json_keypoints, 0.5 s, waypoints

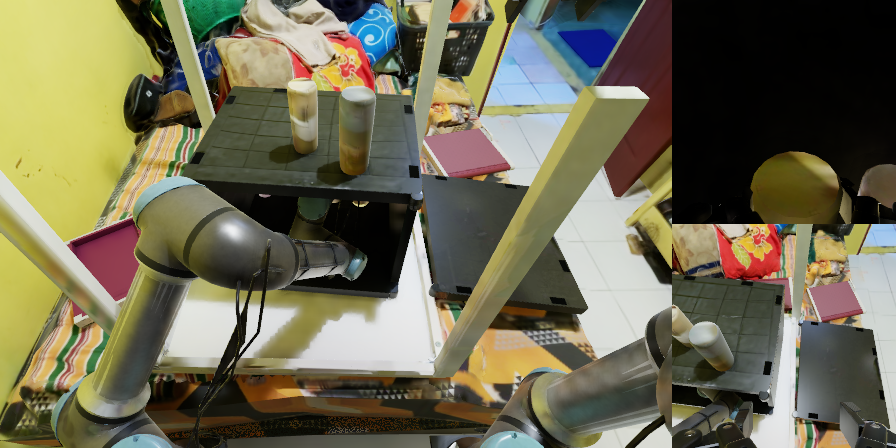R 389 -240 751, 45 -1 -89, 2 -100 2, 73. L 795 -16 105, 84 -18 -52, -21 -98 1, 65. Camera -27 -7 907, 62 -1 -79, -1 -100 1
{"right": {"points": [334.9, -239.3, 858.6, 387.9, -194.0, 750.5, 389.4, -286.5, 752.1]}, "left": {"points": [694.4, 5.2, 167.3, 785.9, -58.1, 105.4, 803.4, 25.4, 104.6]}}

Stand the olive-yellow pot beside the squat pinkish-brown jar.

{"right": {"points": [335.0, -239.3, 858.7, 387.8, -194.2, 750.5, 389.3, -286.7, 752.2]}, "left": {"points": [695.3, 5.2, 158.3, 790.8, -38.6, 96.2, 800.2, 5.7, 95.8]}}
